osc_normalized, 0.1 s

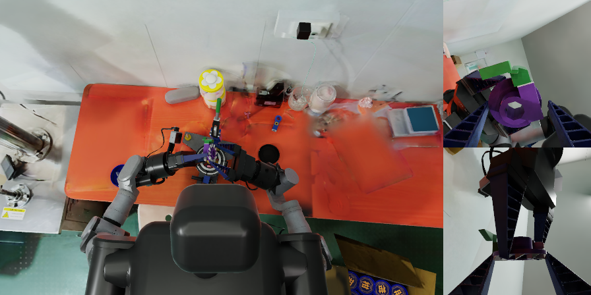R 327 -13 293, 29 88 38, -95 22 22, 66. L 325 -1 296, 12 -90 42, -25 39 89, 79. Camera 41 -34 1244, 31 0 -95, -1 -100 0

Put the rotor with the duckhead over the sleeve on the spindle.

[0.000, 0.000, 0.000, 0.000, 0.000, 0.000, 0.53, 0.002, 0.008, -0.006, 0.000, 0.000, 0.000, -0.53]
